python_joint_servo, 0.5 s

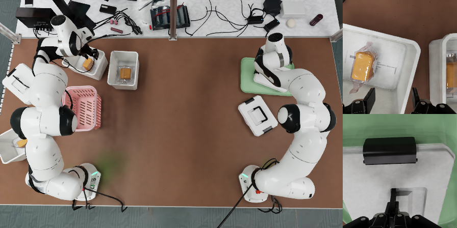R joints -9 47 4 -79 -30 117 -55, 687 -679 71, -13 -38 -92, 92 -39 3, 8. L joints -18 38 21 -81 -16 115 12, 718 496 182, 0 -4 -100, -11 -99 4, 59. Camera 142 -3 1302, 19 0 -98, 1 -100 0
right.servo_j([-0.150, 0.823, 0.078, -1.382, -0.524, 2.035, -0.960])
right.gripper.move(0.008)
left.servo_j([-0.323, 0.665, 0.362, -1.408, -0.287, 2.015, 0.213])
left.gripper.move(0.059)

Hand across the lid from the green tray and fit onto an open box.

right.servo_j([-0.093, 0.767, 0.080, -1.291, -0.390, 1.774, -0.732])
right.gripper.move(0.000)
left.servo_j([-0.491, 0.533, 0.413, -1.557, -0.228, 2.029, -0.169])
